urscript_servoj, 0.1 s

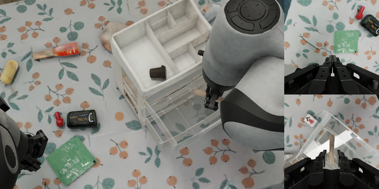R joints -126 22 131 -158 -36 143 114, 389 -195 171, 9 -6 -99, -83 55 -11, 24. L joints 4 -17 -8 -163 -15 142 -61, 339 215 145, -7 -11 -99, 41 -91 7, 1. Camera 118 39 876, 39 -11 -91, -26 -97 0
servoj([-2.1965, 0.3913, 2.2878, -2.7610, -0.6207, 2.4882, 1.9884]) # right
rq_move(184) # right
servoj([0.0774, -0.2896, -0.1408, -2.8463, -0.2542, 2.4819, -1.0564]) # left
rq_move(251) # left

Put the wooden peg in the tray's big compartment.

servoj([-2.1834, 0.3592, 2.2665, -2.7625, -0.6159, 2.5218, 1.9827]) # right
rq_move(255) # left
